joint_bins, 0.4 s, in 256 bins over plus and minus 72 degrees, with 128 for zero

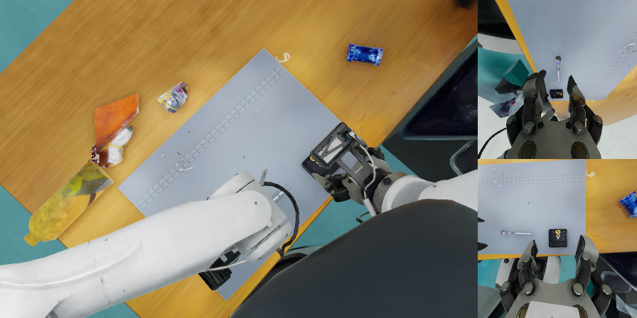R joints -58 -16 3 -137 -28 54 9, 265 -185 98, 64 19 -75, 29 -96 0, 78. L joints 14 -75 14 -106 -157 -18 73, 241 -14 88, 0 -5 -100, 97 22 -1, 38. Camera 211 28 1044, 14 -7 -99, -47 -88 0

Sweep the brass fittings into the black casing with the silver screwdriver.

done
